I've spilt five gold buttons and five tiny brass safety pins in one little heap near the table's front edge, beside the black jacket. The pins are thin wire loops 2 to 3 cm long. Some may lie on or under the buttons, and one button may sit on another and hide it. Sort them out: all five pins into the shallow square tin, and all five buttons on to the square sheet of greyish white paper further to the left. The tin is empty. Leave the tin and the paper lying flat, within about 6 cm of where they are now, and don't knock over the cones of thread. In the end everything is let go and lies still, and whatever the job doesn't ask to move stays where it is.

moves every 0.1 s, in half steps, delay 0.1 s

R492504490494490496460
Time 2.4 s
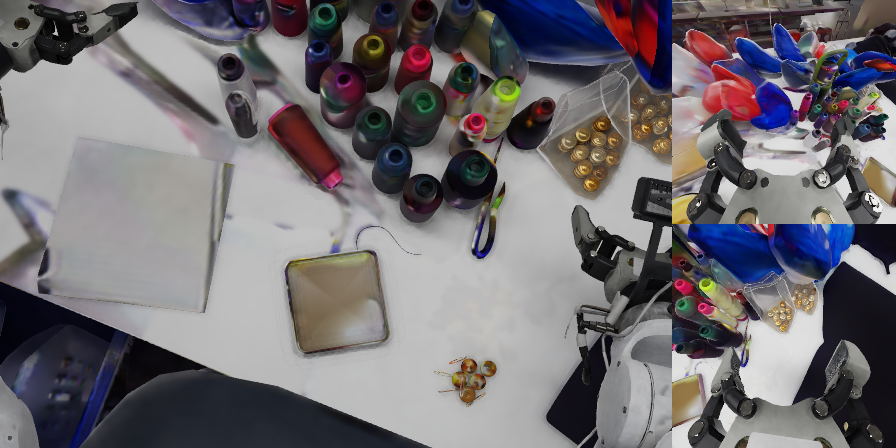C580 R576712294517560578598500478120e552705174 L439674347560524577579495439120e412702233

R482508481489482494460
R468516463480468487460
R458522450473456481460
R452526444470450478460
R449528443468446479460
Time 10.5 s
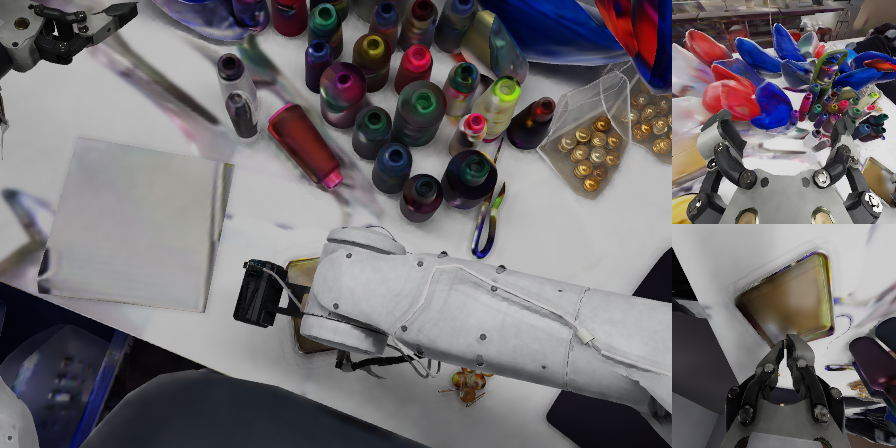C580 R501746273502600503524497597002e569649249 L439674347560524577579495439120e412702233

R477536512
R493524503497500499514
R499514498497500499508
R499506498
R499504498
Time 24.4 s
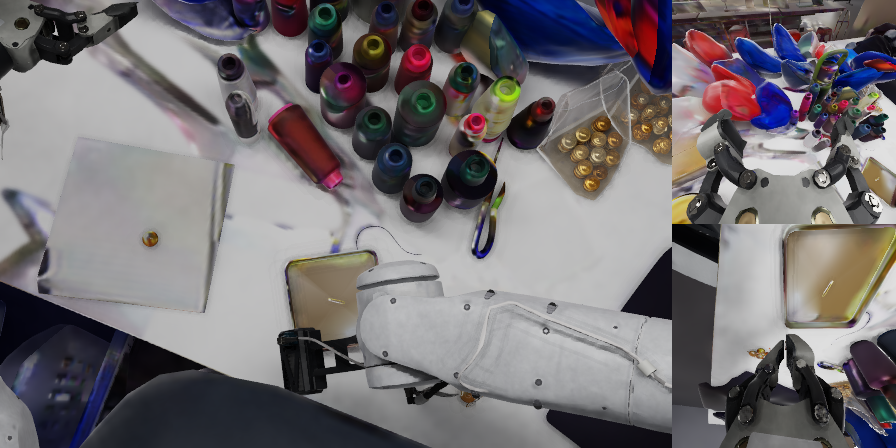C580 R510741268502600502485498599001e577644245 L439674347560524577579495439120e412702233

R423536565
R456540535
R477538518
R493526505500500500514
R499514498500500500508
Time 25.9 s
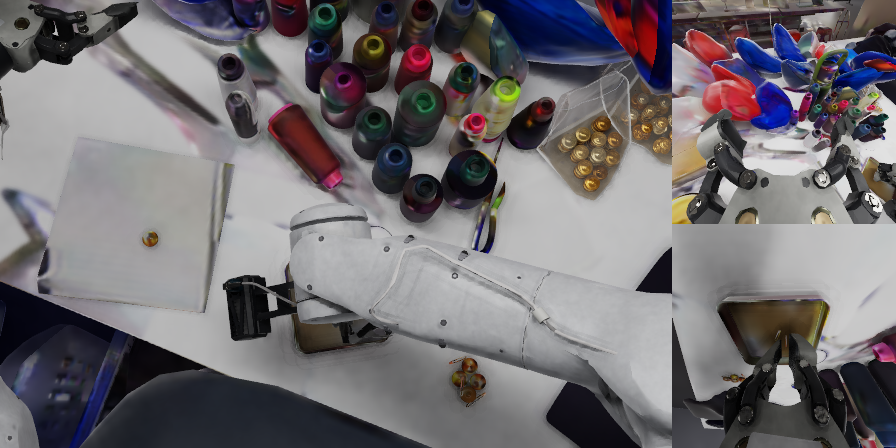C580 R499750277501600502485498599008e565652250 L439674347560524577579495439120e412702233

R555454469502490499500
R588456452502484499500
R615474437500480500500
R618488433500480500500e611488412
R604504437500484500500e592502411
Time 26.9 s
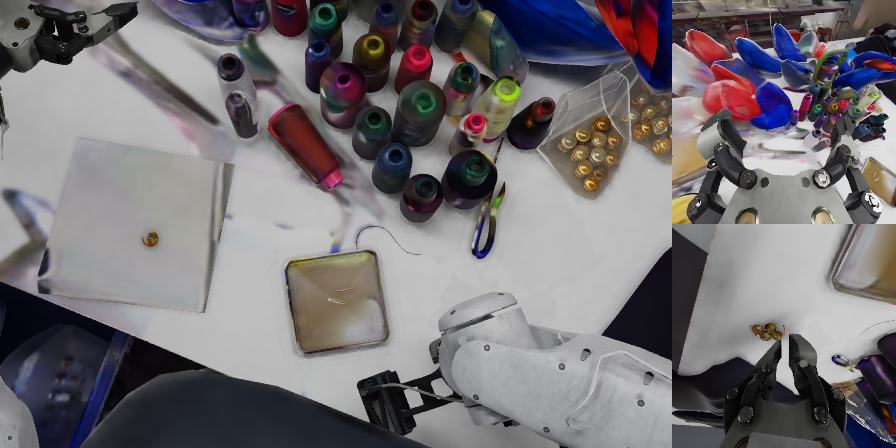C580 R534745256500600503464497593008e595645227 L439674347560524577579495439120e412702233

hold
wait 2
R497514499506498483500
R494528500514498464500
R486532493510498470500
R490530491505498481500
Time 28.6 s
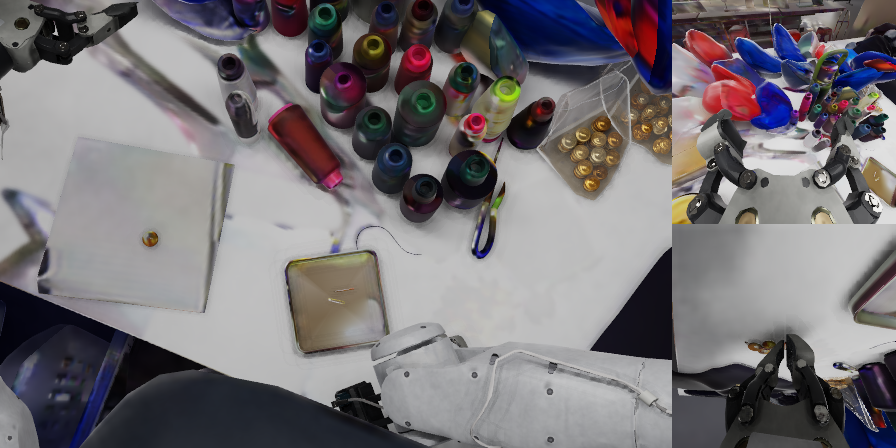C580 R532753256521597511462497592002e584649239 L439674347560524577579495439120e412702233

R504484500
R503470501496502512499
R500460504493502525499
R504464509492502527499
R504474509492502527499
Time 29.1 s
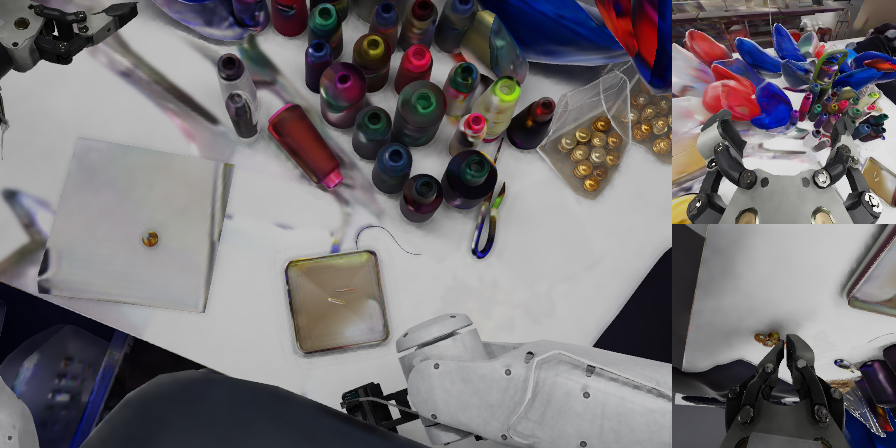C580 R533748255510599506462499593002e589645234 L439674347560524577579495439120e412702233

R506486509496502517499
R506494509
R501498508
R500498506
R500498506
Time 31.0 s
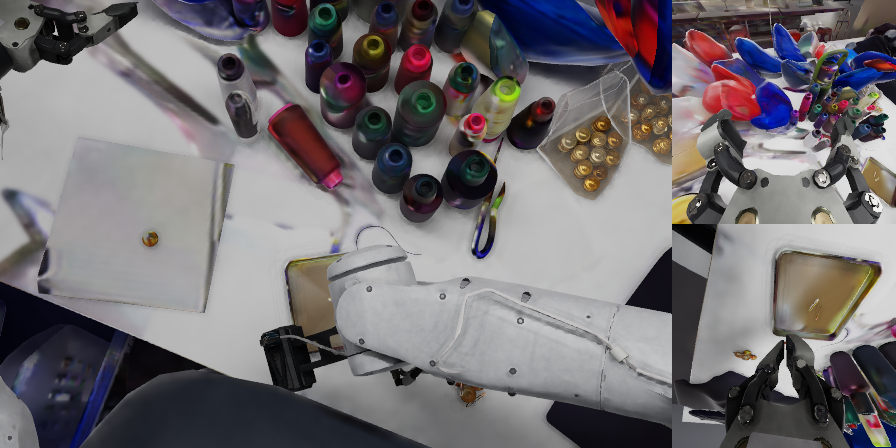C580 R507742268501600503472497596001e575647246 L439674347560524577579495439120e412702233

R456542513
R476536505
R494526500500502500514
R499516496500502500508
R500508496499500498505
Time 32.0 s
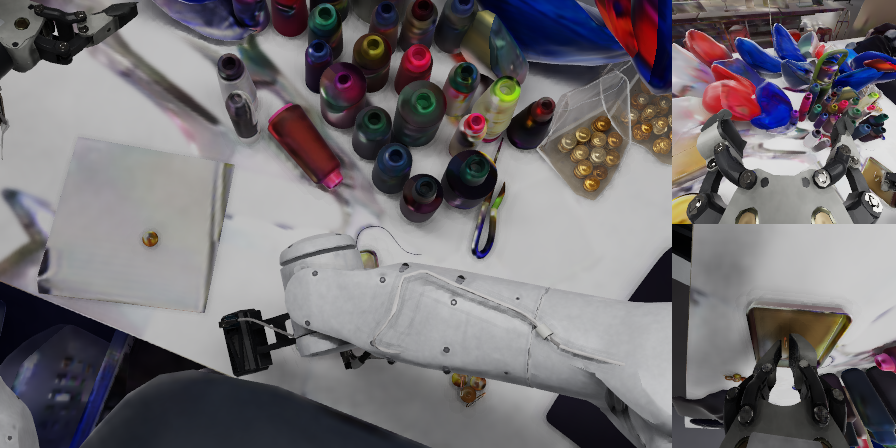C580 R498750271501600503474497597008e565654249 L439674347560524577579495439120e412702233

hold
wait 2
R510482494500492500500
R520462490500484500500
R549456478500458500500
R572458465501436502500
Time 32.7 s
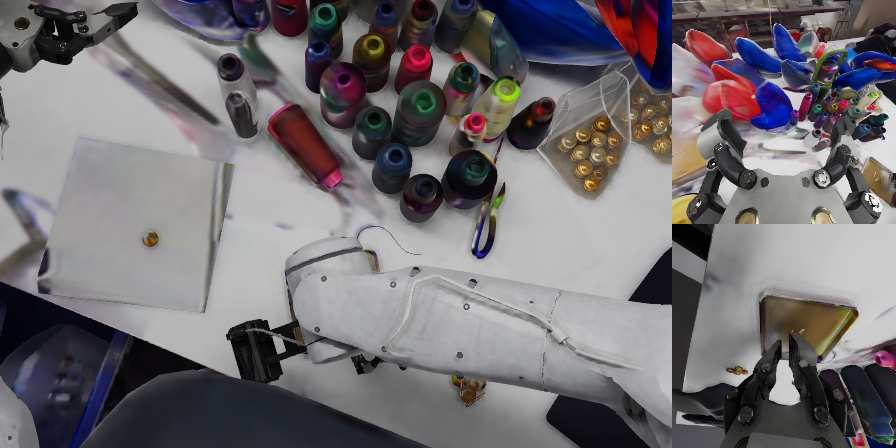C580 R501746268501600502464498593008e569651248 L439674347560524577579495439120e412702233

R592474455502426499500
R593484452502424499500
R592494450500424500500
R589500449498426501500e548422459
R587506454499432498500e525408477
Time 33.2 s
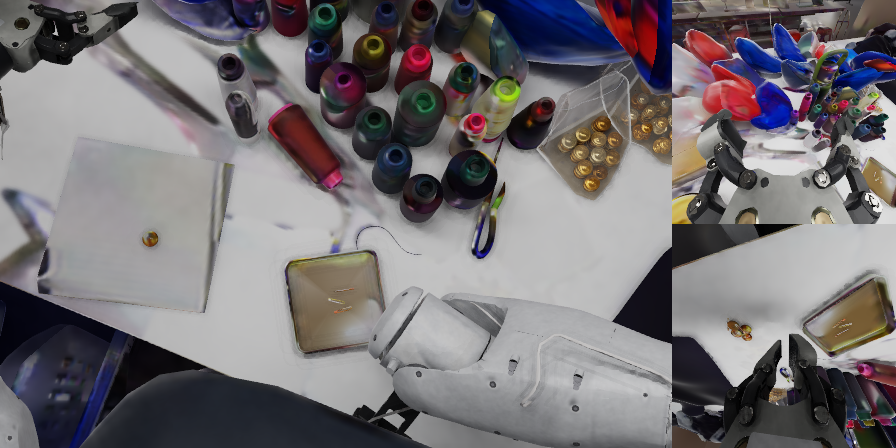C580 R523742257497600503411496546008e587640237 L439674347560524577579495439120e412702233

R586510457500436496500e508406488
R565514469498456494500
R542514481499474496500
R516508496502488499500
R507502497e489484509
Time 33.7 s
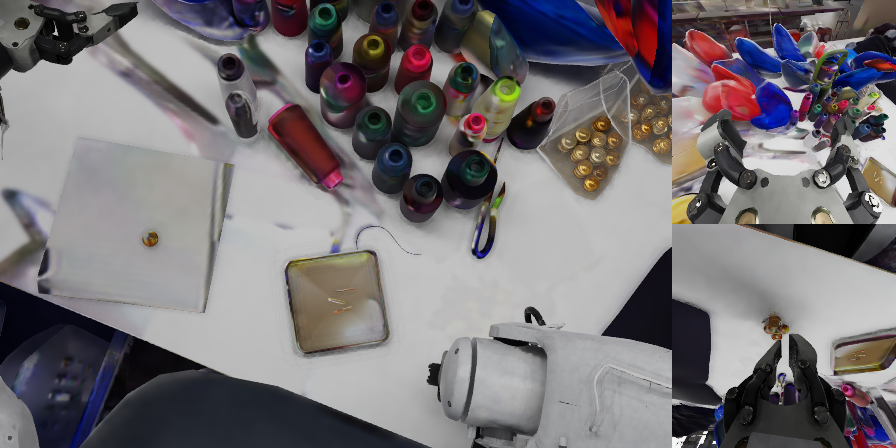C580 R536746251498600502401497514008e589626235 L439674347560524577579495439120e412702233

Re487486510
hold
hold
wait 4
R499510496
R500522494
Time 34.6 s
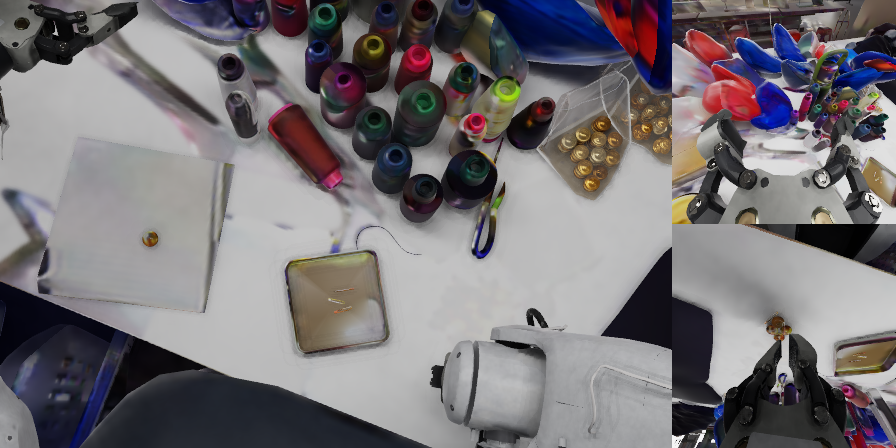C580 R536746251498600502401497513008e587625236 L439674347560524577579495439120e412702233

R501526491
R501522493e478498520
R501516497e475490523
R507510501
R505508502
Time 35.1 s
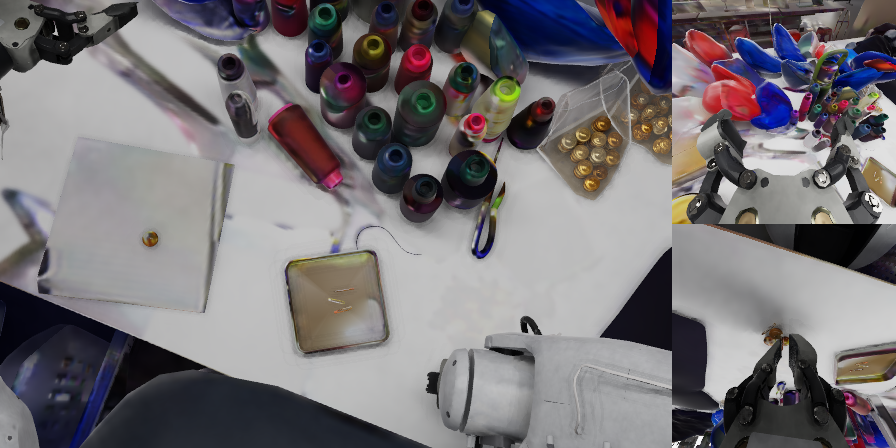C580 R536750249497600502401497513008e584626239 L439674347560524577579495439120e412702233

R503508501
R502506499500500500492e487496510
R502504499500500500492e489494509
R504500500
hold
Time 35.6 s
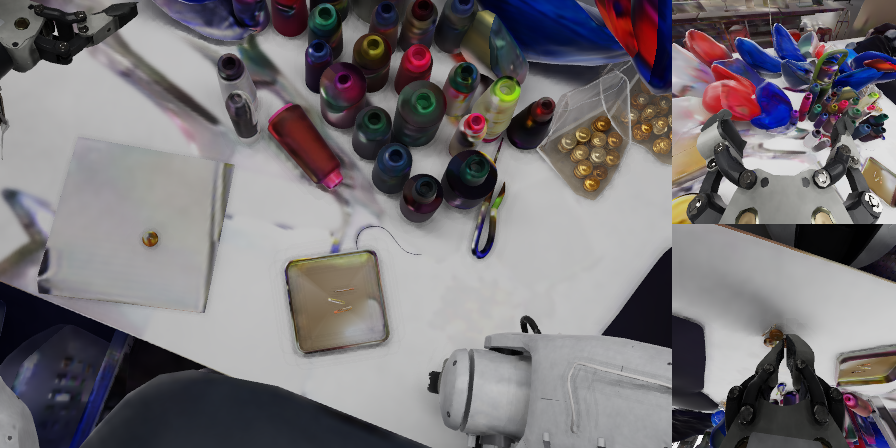C580 R536751249497600502401497513001e583625241 L439674347560524577579495439120e412702233

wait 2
R501492502
R501484502
R500472500
R497466499
R496478501e491474499
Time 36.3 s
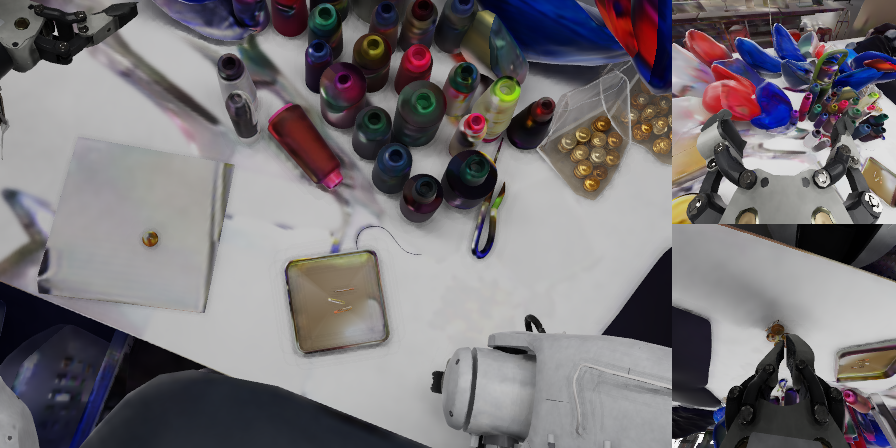C580 R536747249498600502401498513001e583622240 L439674347560524577579495439120e412702233

R498492501e489484504
hold
hold
hold
hold
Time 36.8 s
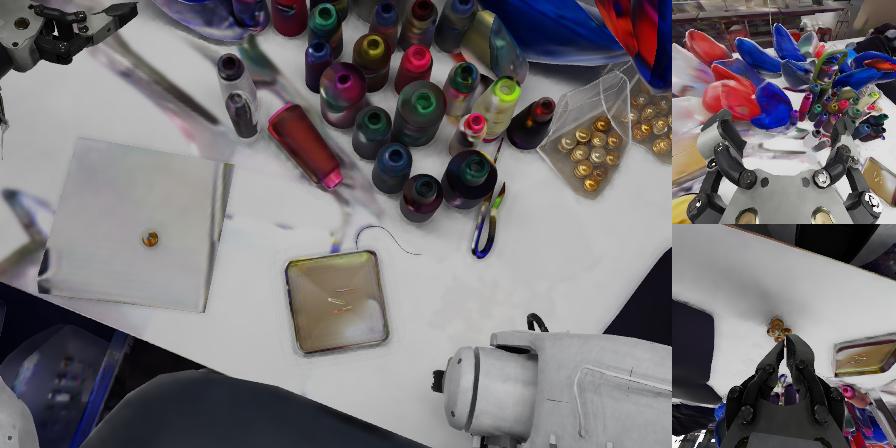C580 R536746250498600502401497513001e582620240 L439674347560524577579495439120e412702233

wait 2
R485490510500512500499
R470480523500526500499
R438480549501548502499
R418484565501566502499e465532536
R401492574501572504499e438532551
R400498579502574499499
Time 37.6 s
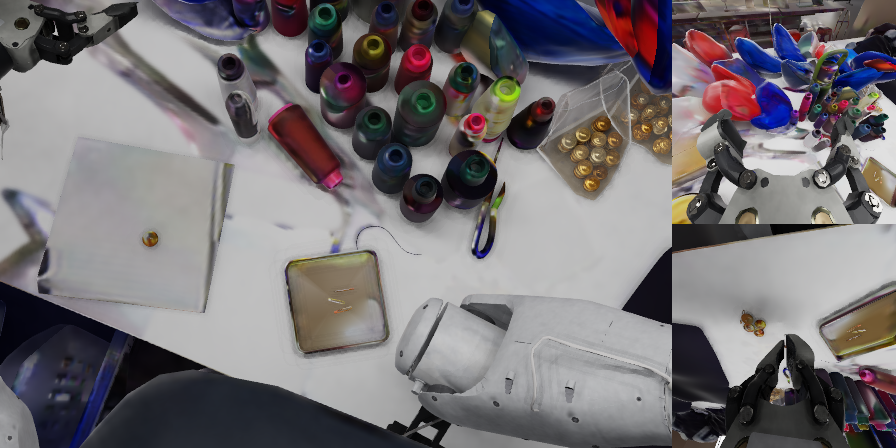C580 R524742258499600502414498552001e578625244 L439674347560524577579495439120e412702233

R398508578503576501500
R399516577503574501500
R416526564501564502500
R500500500500500500500
R500500500500500500500
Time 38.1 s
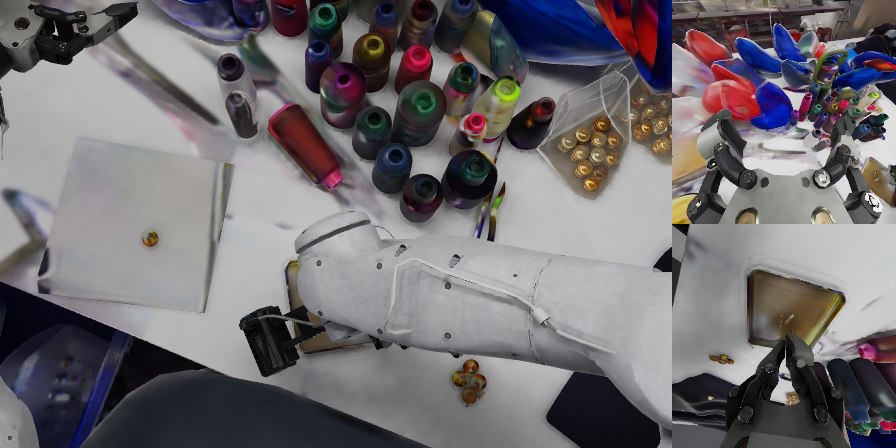C580 R504744273500600503453497588000e561634254 L439674347560524577579495439120e412702233

R494502511500516500500
R480502515501508502500
hold
hold
hold
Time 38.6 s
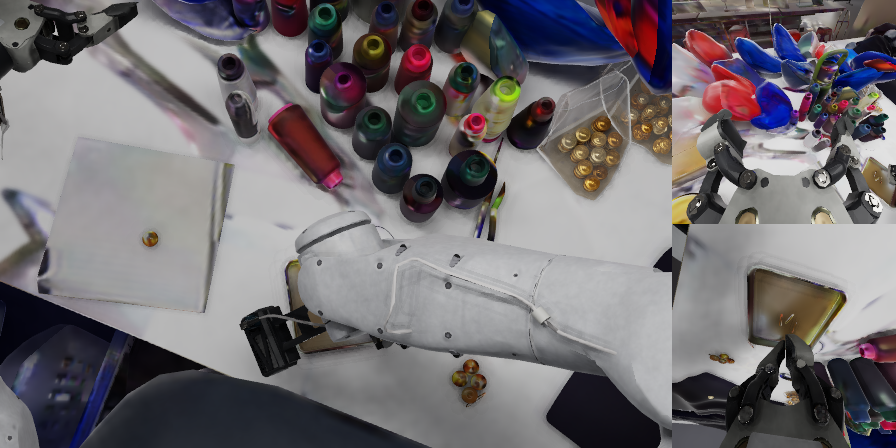C580 R503744275501600503459498591000e561633254 L439674347560524577579495439120e412702233

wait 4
R511496491500490500514
R524492484500480500509
R547496472500466500506
R563500464500454500500
R564504461499458498500
R555506465499464498500
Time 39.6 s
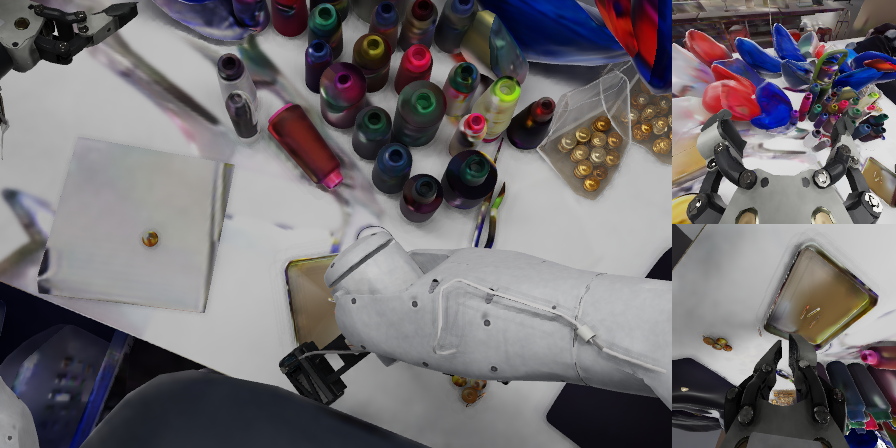C580 R512744269499600503436497576008e568631251 L439674347560524577579495439120e412702233

R539508474498474501500
R529510480498482501500
R513506490499492498500
R507502495e493490503
hold
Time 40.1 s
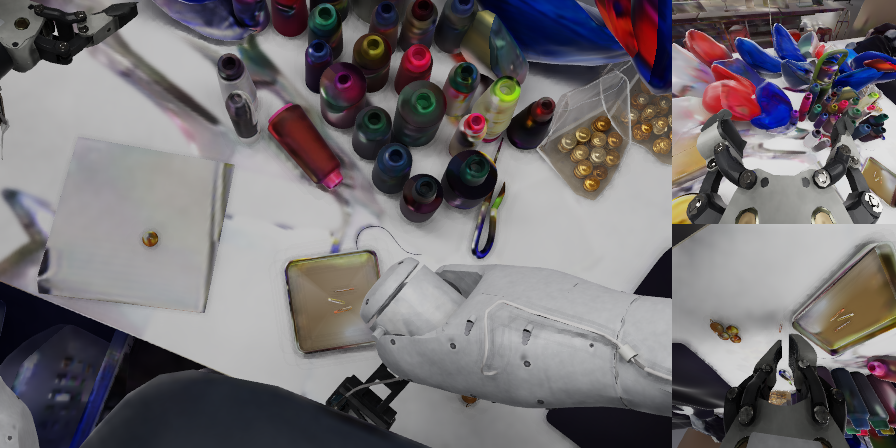C580 R519745265499600502423498564008e574630247 L439674347560524577579495439120e412702233

R504500500
hold
hold
R505516496486500512500
R507530491473500524500
R516534498478502520500
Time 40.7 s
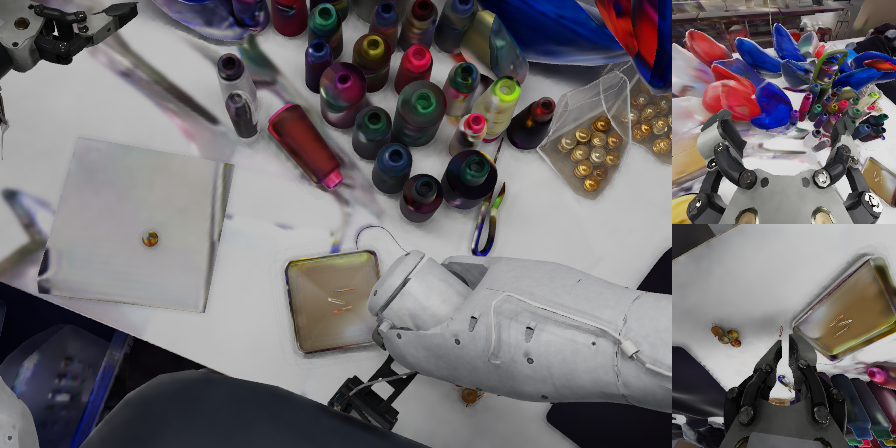C580 R519747264493600495423497563008e574630247 L439674347560524577579495439120e412702233

R512530497484502513500e491508506
R506522498491502506500e479496513
R508516503
R503510501
R500510500
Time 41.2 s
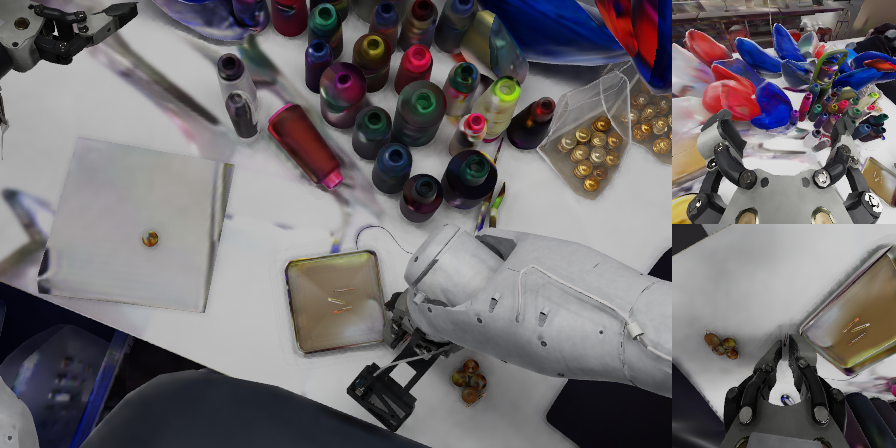C580 R521753263485598486424497564008e574632248 L439674347560524577579495439120e412702233

R499506498500500500492e488494507
R501506497500500500493e488494507
R505504496
R505504496
R505504496
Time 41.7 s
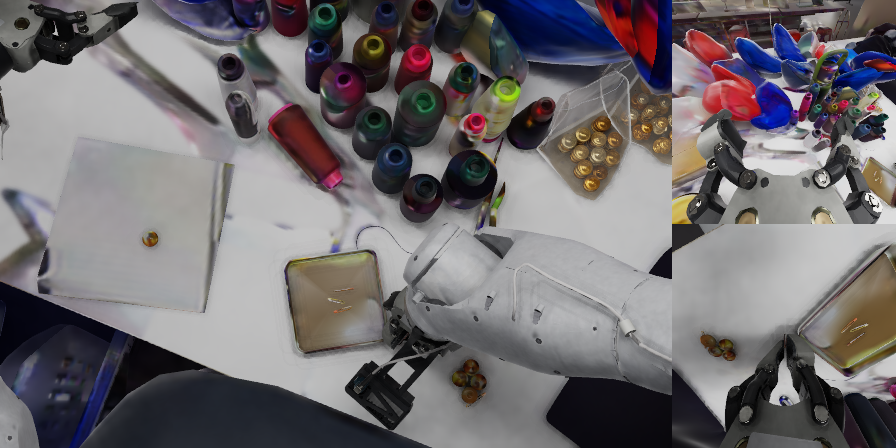C580 R520753264484598486424497565002e572631248 L439674347560524577579495439120e412702233

R505496496
R505486496
R503466497
R500450500
R497464503e497464497
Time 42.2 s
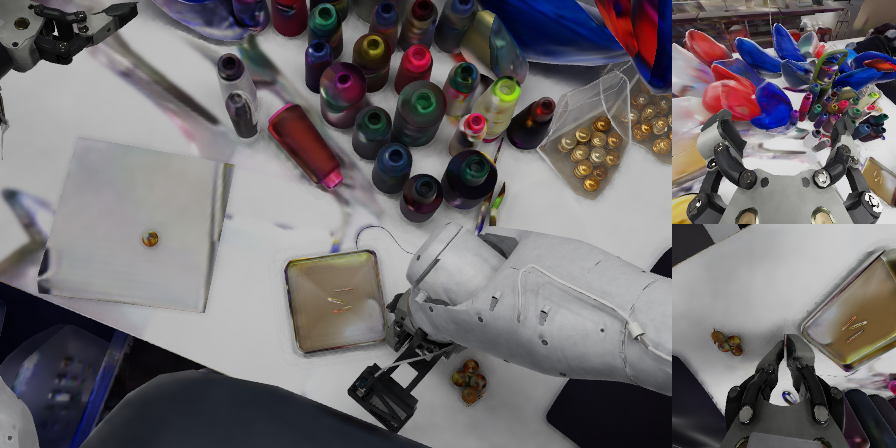C580 R521749263485598485424498565002e573628248 L439674347560524577579495439120e412702233

R499486503e492482501
hold
hold
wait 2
R490488502501506497499
R481478506502516495499
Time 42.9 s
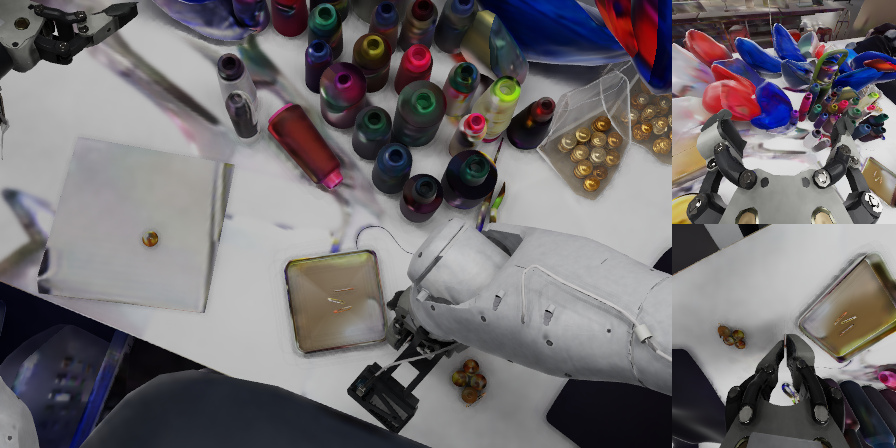C580 R521745263485598486425498566002e572624248 L439674347560524577579495439120e412702233

R455476512507532491499
R438480516511546485499
R426494515510550483499
R426506515510552483499
R435526511509544486499
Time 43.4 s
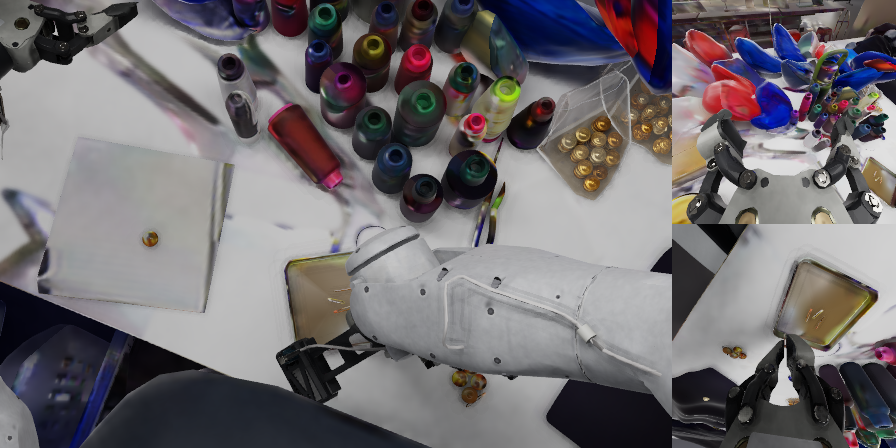C580 R508742267494600498455499589002e564623251 L439674347560524577579495439120e412702233

R447538508506534489499
R468538502502518495499
R483532500501506497499
R496522501502502499514
R500514500500502500508e506520500
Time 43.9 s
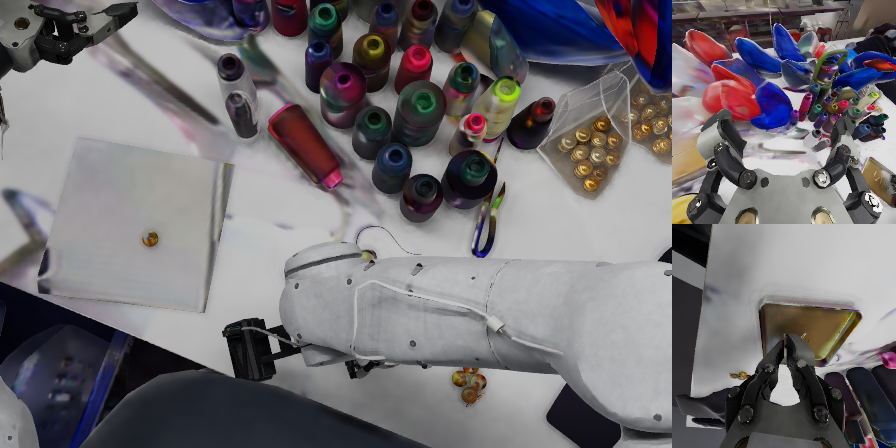C580 R499750268501600503474498597003e553631256 L439674347560524577579495439120e412702233

R500506500e508514499
hold
hold
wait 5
R511482496500492500500
R520462490500482500500
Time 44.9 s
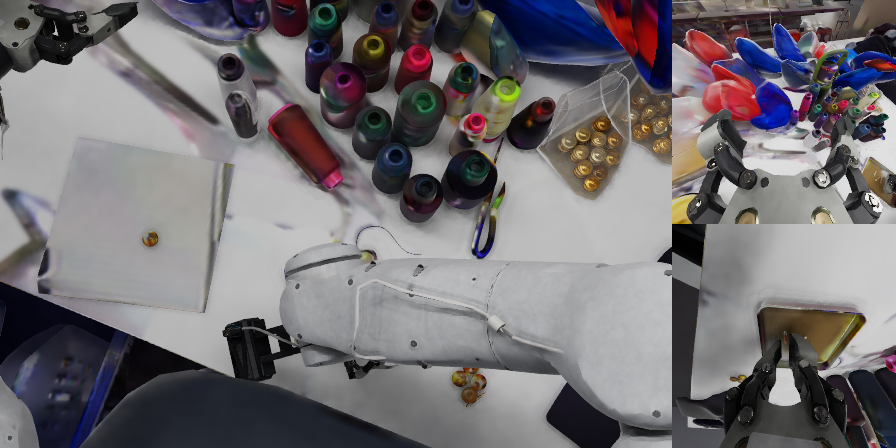C580 R499750268501600502474498597009e554632255 L439674347560524577579495439120e412702233

R550456474500458500500
R575458461500436500500
R598474448499428498513
R599484447502426499513e582466456
R602494442499426498509e582478452
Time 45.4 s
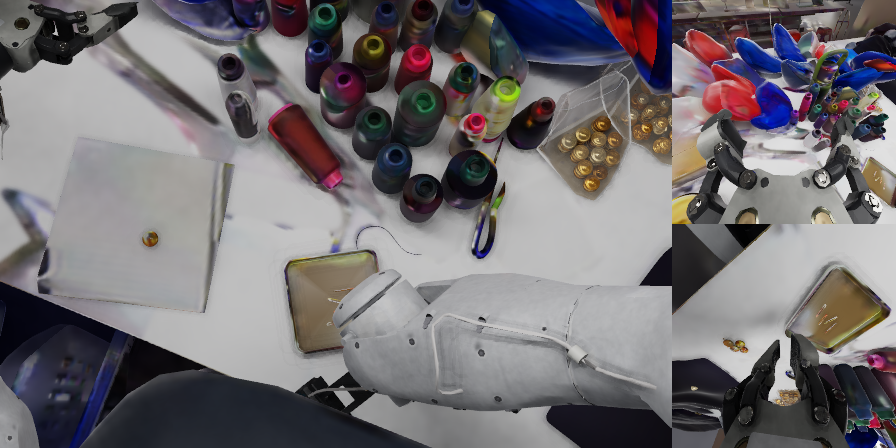C580 R515742260499600503430497572016e565620250 L439674347560524577579495439120e412702233

R595500440497430499500
R582508448497440499500
R575512455497450499500
R552516468497466499500
R536518477499480496500
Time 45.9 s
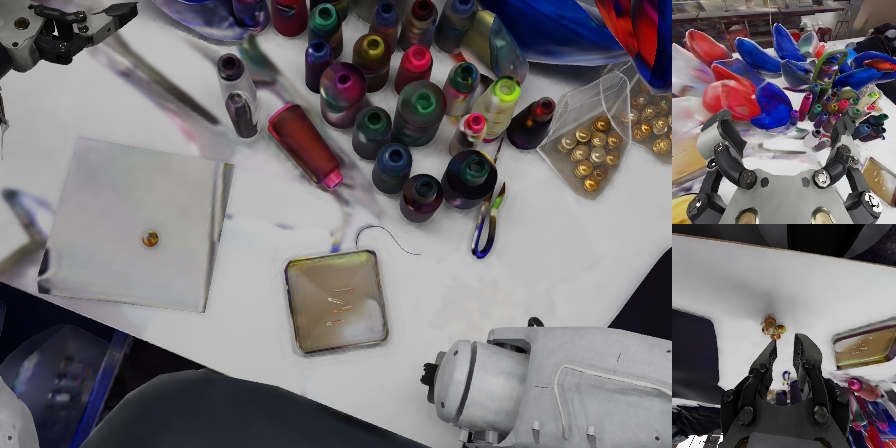C580 R535744249497600502403497523022e577615242 L439674347560524577579495439120e412702233

R516512487499490498500
R504504490
R500500494
R500500494
R500500496
R500500496
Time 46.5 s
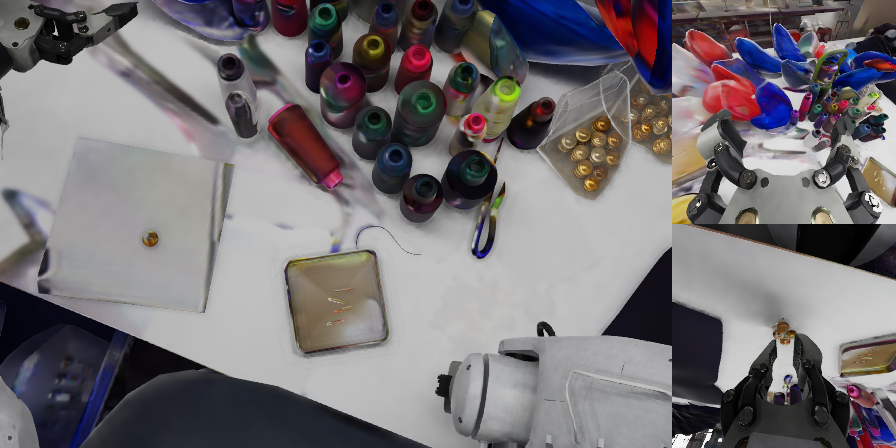C580 R538745248498600502401498517022e577615242 L439674347560524577579495439120e412702233

hold
hold
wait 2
R500512496518500497500
R501524493536500494500
R500528474526500496500
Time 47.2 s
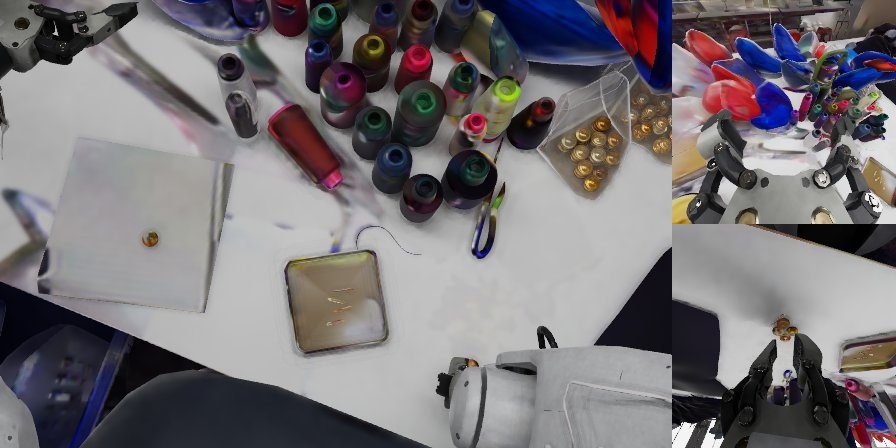C580 R539747249500599513401498516022e577617242 L439674347560524577579495439120e412702233

R498526475514500498500
R499518487506500500500
R499514492
R500510500
R501510502
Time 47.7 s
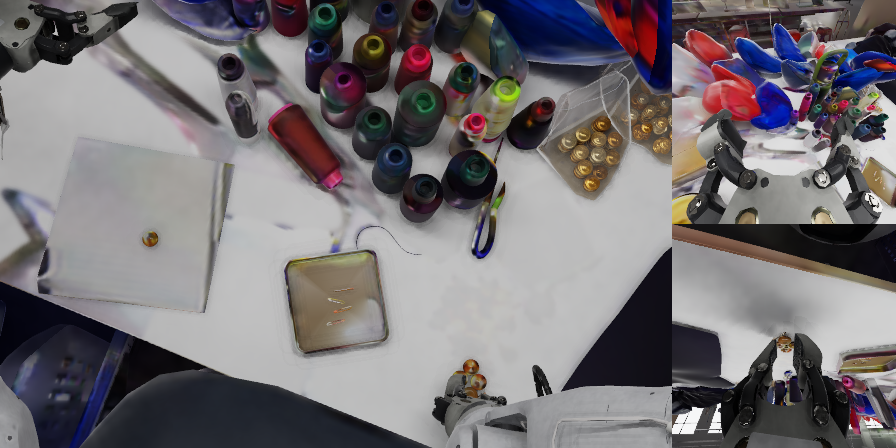C580 R538751246501597523401497515022e579625243 L439674347560524577579495439120e412702233

R501506502502500499478
R501502502502500499478
R502502499500500500485
R502502499500500500485
R500502500500500500485
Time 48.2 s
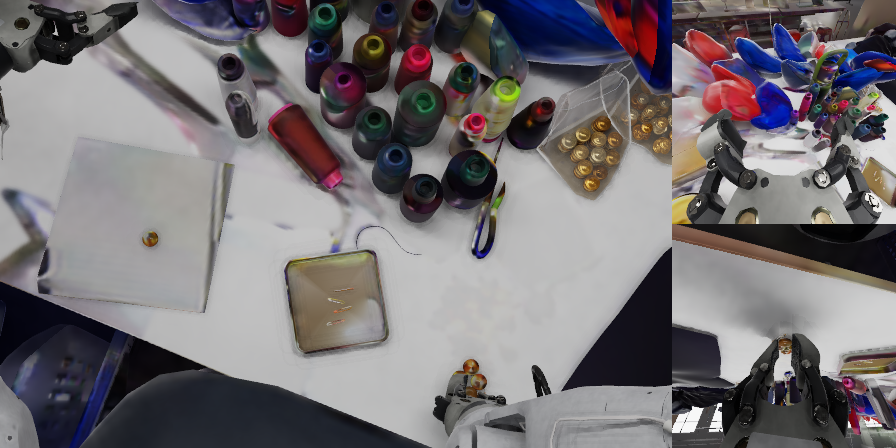C580 R539752246501597524401497515016e579626243 L439674347560524577579495439120e412702233

R500492500
R500482500
R501474502487502501490
R499470503474502504490
R500472515474500504490
